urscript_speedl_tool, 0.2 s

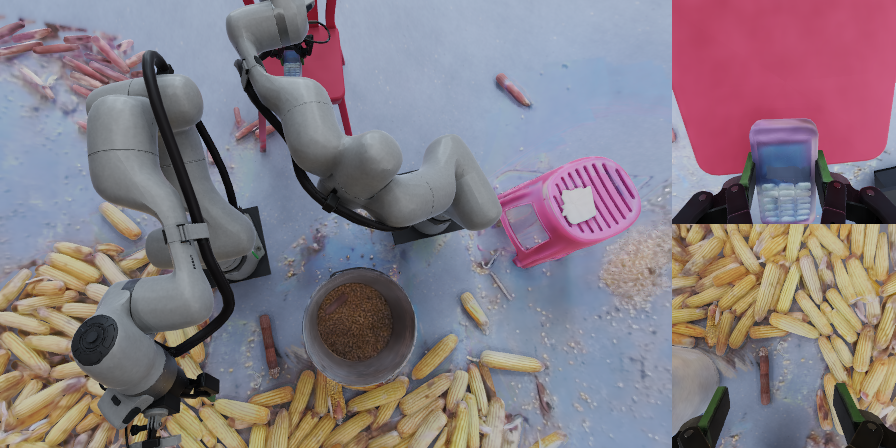R -305 872 -201, 12 88 -45, -98 3 -21, 91. L -129 1015 709, 3 100 2, 100 -3 3, 53. Camera 1388, 0 98 21, 100 0 0

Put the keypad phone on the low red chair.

speedl(in_tool([0.000, 0.000, 0.000, 0.00, 0.00, 0.00]), a=5) # right
rq_move(0) # right
speedl(in_tool([0.017, -0.115, 0.083, -0.01, -0.02, -0.26]), a=5) # left
rq_move(219) # left
